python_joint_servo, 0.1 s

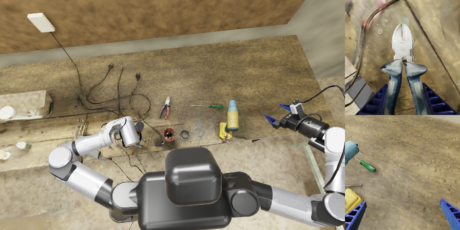R joints 58 -84 -58 -87 33 -58 20, 345 -524 227, 74 38 -56, 47 -88 2, 103. L joints -73 79 -64 -132 80 91 -45, 300 255 74, 12 21 -97, 88 -48 0, 48. Camera 75 24 1083, 33 -2 -95, -9 -100 -1
right.servo_j([1.010, -1.469, -1.007, -1.522, 0.570, -1.008, 0.356])
right.gripper.move(0.103)
left.servo_j([-1.268, 1.380, -1.116, -2.297, 1.395, 1.581, -0.783])
left.gripper.move(0.048)

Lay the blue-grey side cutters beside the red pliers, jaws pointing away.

left.servo_j([-1.287, 1.387, -1.137, -2.298, 1.400, 1.571, -0.782])
left.gripper.move(0.006)
